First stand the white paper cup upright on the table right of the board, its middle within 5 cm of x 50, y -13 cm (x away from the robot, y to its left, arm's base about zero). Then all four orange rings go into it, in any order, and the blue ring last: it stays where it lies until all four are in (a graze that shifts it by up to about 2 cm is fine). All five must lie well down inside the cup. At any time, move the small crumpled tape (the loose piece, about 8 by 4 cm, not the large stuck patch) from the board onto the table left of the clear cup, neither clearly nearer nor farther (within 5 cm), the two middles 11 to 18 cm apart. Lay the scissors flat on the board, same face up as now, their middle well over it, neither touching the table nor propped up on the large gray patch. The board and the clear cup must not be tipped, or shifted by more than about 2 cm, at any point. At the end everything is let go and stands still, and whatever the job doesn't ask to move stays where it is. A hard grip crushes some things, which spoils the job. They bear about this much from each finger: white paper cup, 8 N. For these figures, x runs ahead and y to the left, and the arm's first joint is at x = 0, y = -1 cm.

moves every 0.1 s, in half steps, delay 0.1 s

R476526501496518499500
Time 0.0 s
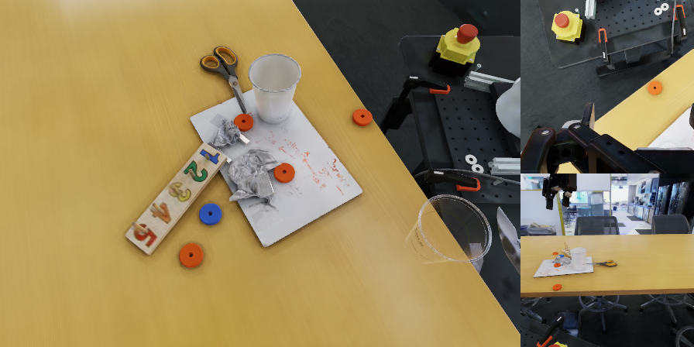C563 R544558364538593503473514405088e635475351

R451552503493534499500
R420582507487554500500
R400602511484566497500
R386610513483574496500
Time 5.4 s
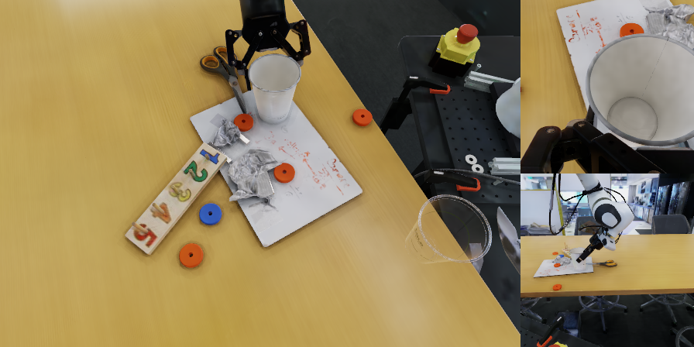C563 R502623353513570430402500483083e579496369

R502498504
R502496504
R500494503
R500494500
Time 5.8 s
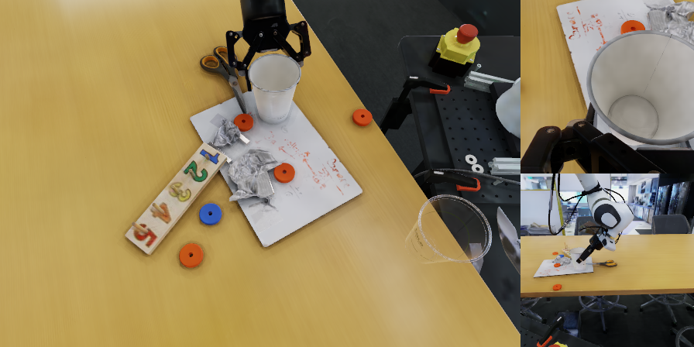C563 R502623354512571430402500483083e579496368

R501496498
hold
hold
hold
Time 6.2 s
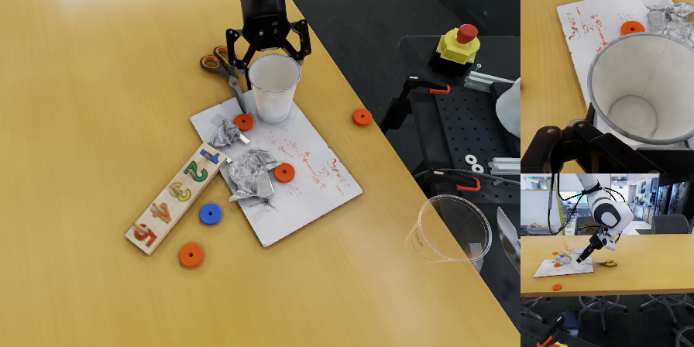C563 R502623354512571430402500483083e579496368

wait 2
R501498493
R502496488
R503486484
R503476484
R504452498
R505430512
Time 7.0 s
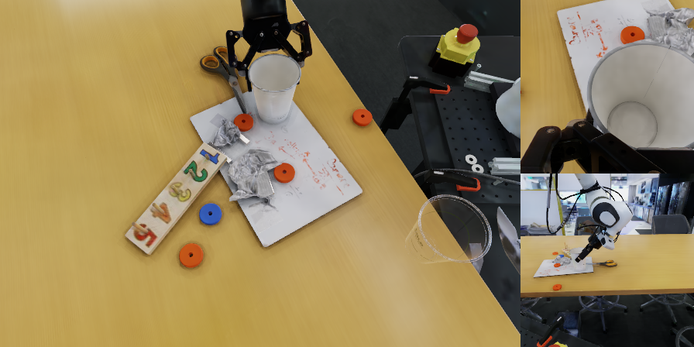C563 R502621352512571430402499482083e580494367

R513438563
R522456609
R530480646
R528496665
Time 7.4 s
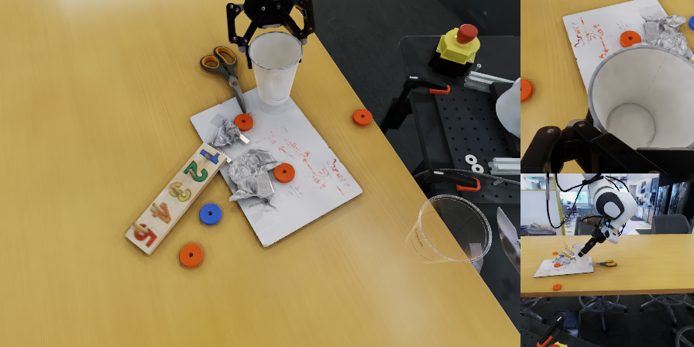C563 R504612363510571430401498484083e584492369

R525508668
R518516665498496496500
R509548621499494494500
R502574579499492494500
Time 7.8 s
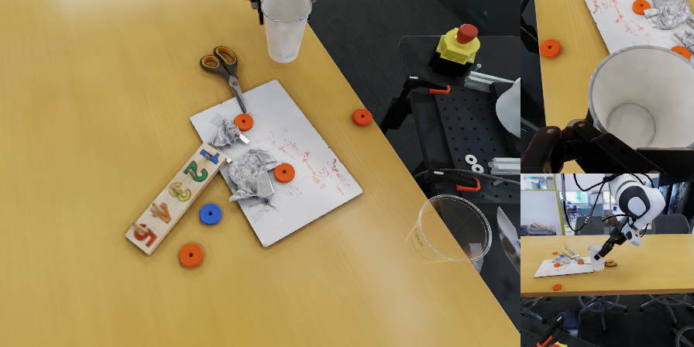C563 R508611385508571430401498487083e584494375

R498578537498490493500
R499570514498490493500
R498556509499492494500
R498546509503494497500
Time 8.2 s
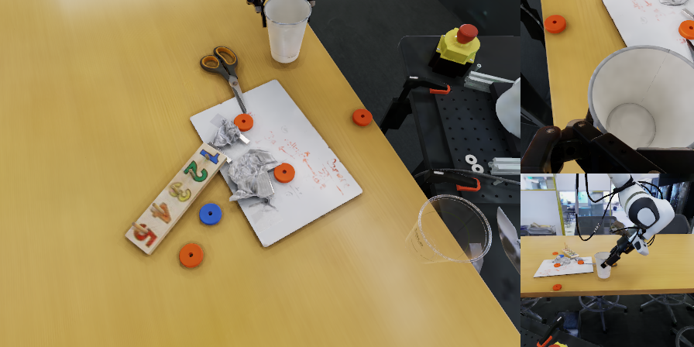C563 R510620390509570429401499486083e580500380

R495532509503494497500
R492522509503494500500
R491518511503494500500
R491518511
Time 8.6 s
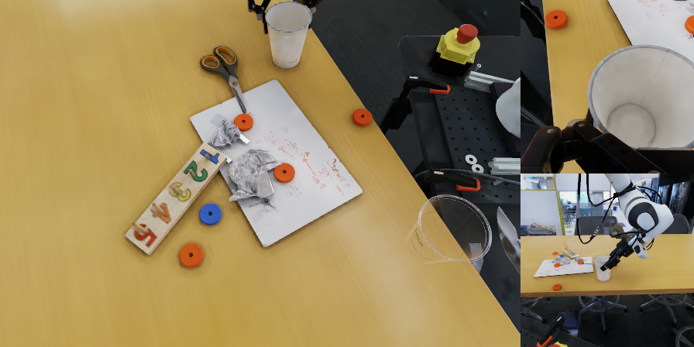C563 R510623390510570429401499485083e578501381

R491518511
R493518512
R494516511
R495514509
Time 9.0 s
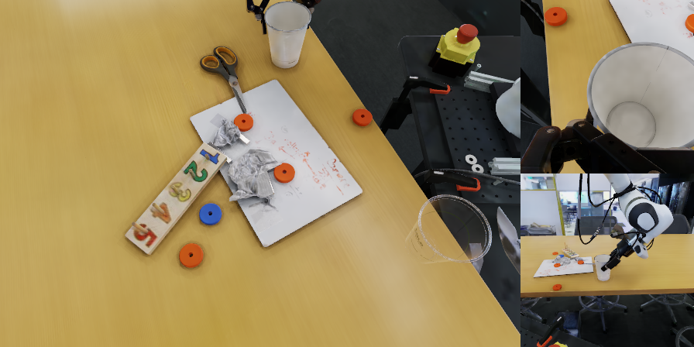C563 R509623390511570430401499484083e578502381

R498508506
R501502506
R502498504
R502494501
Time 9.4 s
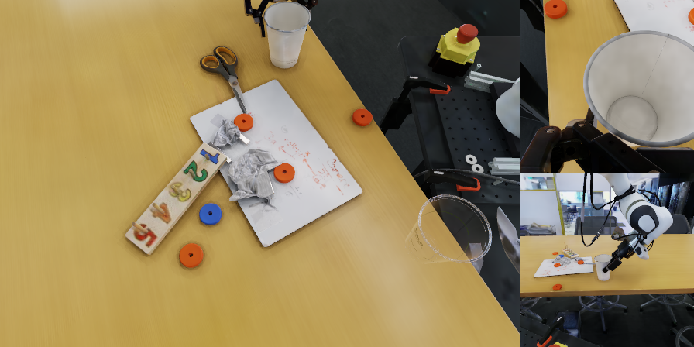C563 R509626392512571430402500482083e577504382

R501494498
R503494497
R504496495
R504496495
R504496495
R504496495
R504496498
R504496498
R504496498
R504496498
R504496498
R504496498
R504496498
R504496498
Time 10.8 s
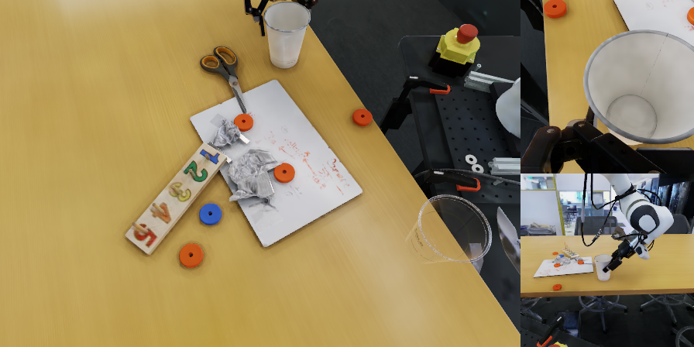C563 R509625392512571430402500483083e577504382

hold
hold
hold
hold
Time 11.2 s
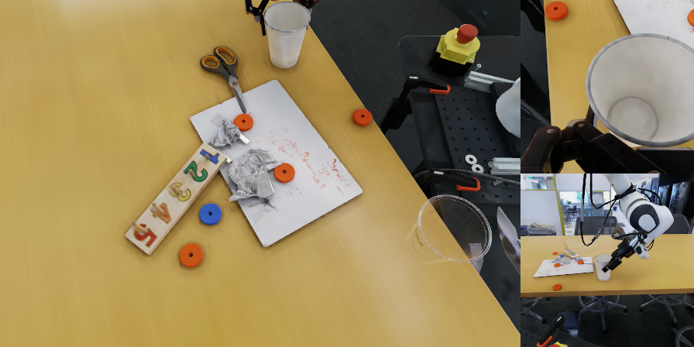C563 R509625391512570430402500483083e577503382

hold
R499502502500500500505
R499500502500500500505
R494486526
R491470552
R485424565
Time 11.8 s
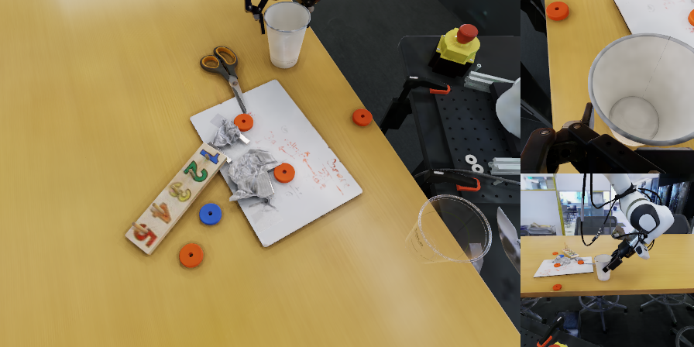C563 R510624392512570430402500483088e578503382

R481386570
R465388518511508499500
R452404464524514499500
R442442401538520498479
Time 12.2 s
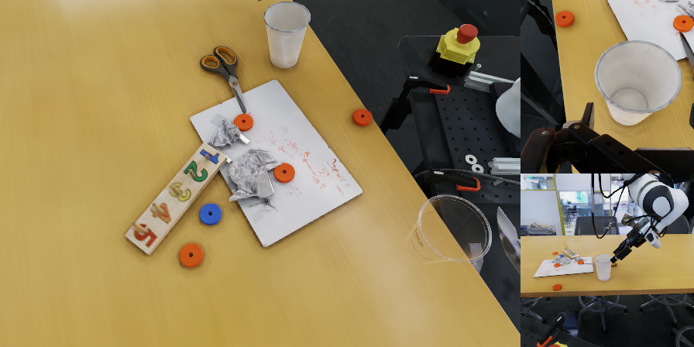C563 R507610400511572431401501485088e581500381

R439476360549524497479
R443502339555528496482
R449512334555530496491
R453520345555532499500
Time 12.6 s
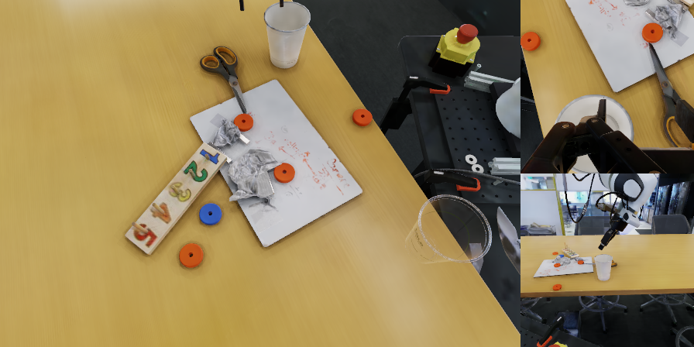C563 R496604381506586449400506498067e586490368

R454524357554534500500
R452532363553534502500
R448536364553534502500
R446548373550532502500
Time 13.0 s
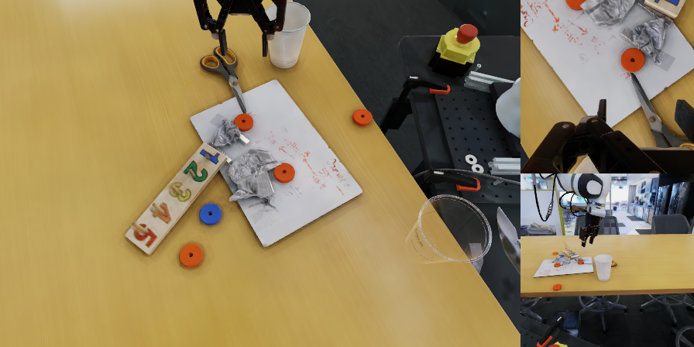C563 R489607357503597475402507516067e590486355

R444560379548532501500
R450588415532522503500
R457610449519514502500
R460592488507506504500
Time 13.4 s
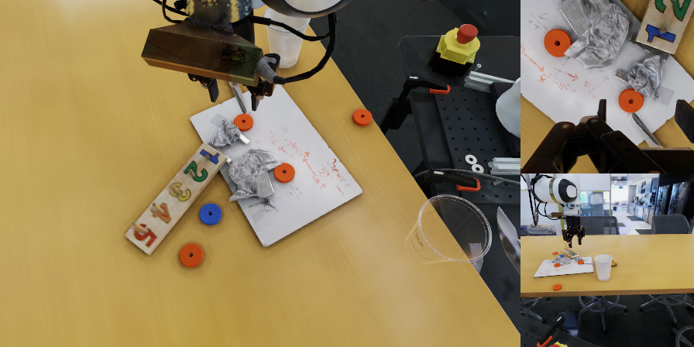C563 R486616336502600498405502531067e586488346

R464562509505504504500
R466530513
R469510506
R473504498
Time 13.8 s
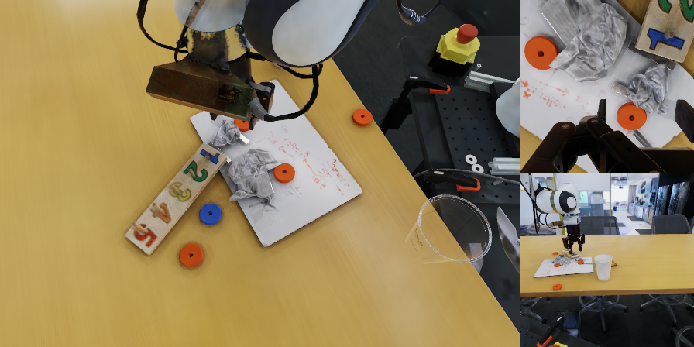C563 R484623338502600500405502533067e582492344

R475506495
R480510496
R487512497
R493512496
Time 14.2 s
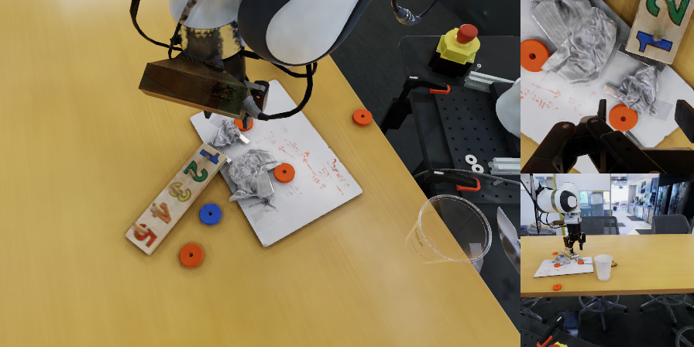C563 R482623338500600500405500533067e581492344

R497508497
hold
hold
R502496501
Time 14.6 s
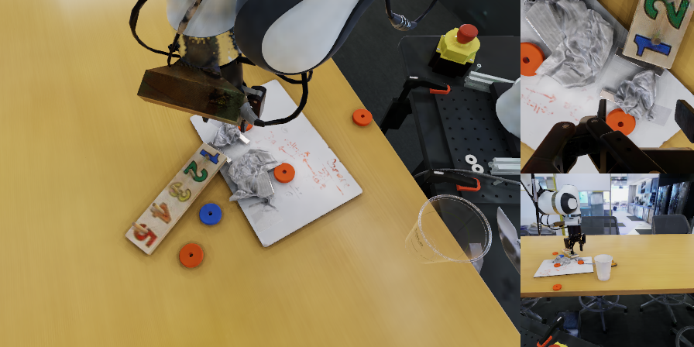C563 R481625337500600500405500532067e580494343

R502496501
R504496501
R504496501
R504496501
R504496501
R504496501
R504496501
R504496501
R504496501
R504496501
R504498501
R504500501
R506500499
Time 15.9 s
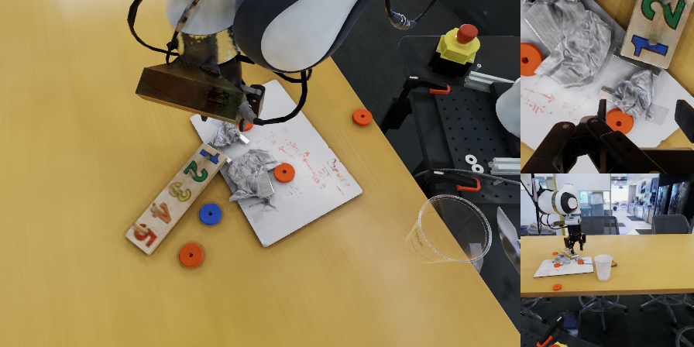C563 R481624337500600500405500532067e580493343

R506500499
R504500501
hold
hold
hold
